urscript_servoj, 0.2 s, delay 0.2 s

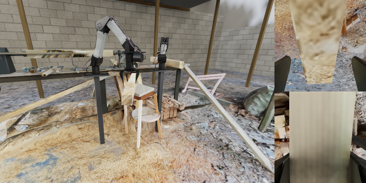R joints -38 148 135 -42 -23 -28, 509 -663 51, 66 -1 -75, -4 -100 -2, 62. L joints -138 110 63 -44 -3 -112, -262 129 -19, 5 -3 -100, -44 -90 1, 87. Camera -1135 464 214, 86 -39 -31, -41 -91 1
servoj([-0.6653, 2.5802, 2.3606, -0.7412, -0.4096, -0.4935]) # right
rq_move(73) # right
servoj([-2.4167, 1.9138, 1.0943, -0.7664, -0.0597, -1.9593]) # left
rq_move(0) # left

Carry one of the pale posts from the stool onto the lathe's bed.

servoj([-0.7559, 2.5737, 2.3268, -0.7383, -0.5664, -0.6448]) # right
rq_move(131) # right
servoj([-2.4152, 1.9159, 1.0981, -0.7883, -0.0615, -1.9578]) # left
